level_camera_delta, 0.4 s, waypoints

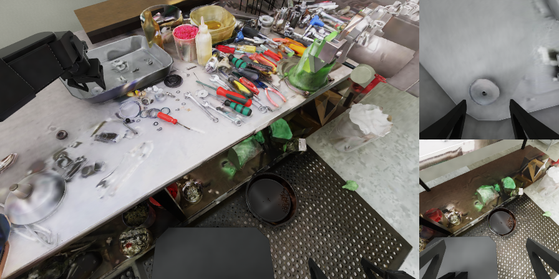R 248 421 -34, 0 63 77, 100 0 -1, 99. L -386 466 468, -6 99 12, 98 3 21, 53. Base. Camera 499, 1 87 49, 100 -1 0

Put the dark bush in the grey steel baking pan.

R500500500500500500499 L510448440497514497495 B500500498
